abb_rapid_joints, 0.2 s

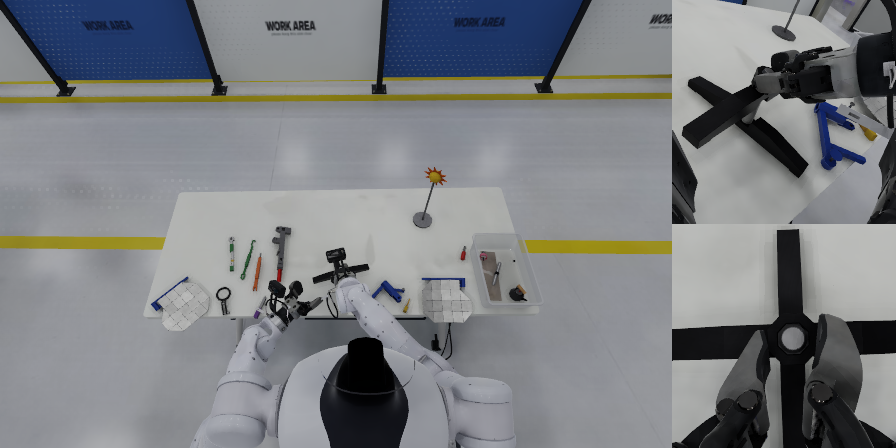R joints -58 -93 45 -79 -82 30 51, 514 50 95, 71 19 -68, 27 -96 0, 30. L joints 96 -65 -81 -94 50 -36 5, 416 149 149, 74 -67 3, -62 -65 44, 119. Camera -94 26 1335, 55 3 -84, 2 -100 -3
T_ROB_R: MoveAbsJ [-58.4,-93.5,45.0,-79.3,-81.7,30.3,50.7], vmax, fine, tool0;
T_ROB_R: g_MoveTo 29.6;
T_ROB_L: MoveAbsJ [95.7,-65.1,-80.8,-94.3,49.7,-35.7,4.6], vmax, fine, tool0;
T_ROB_L: g_MoveTo 119.0;

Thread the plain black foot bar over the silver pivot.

T_ROB_R: MoveAbsJ [-58.5,-93.5,45.0,-79.8,-82.0,30.9,50.9], vmax, fine, tool0;
T_ROB_R: g_MoveTo 0.0;
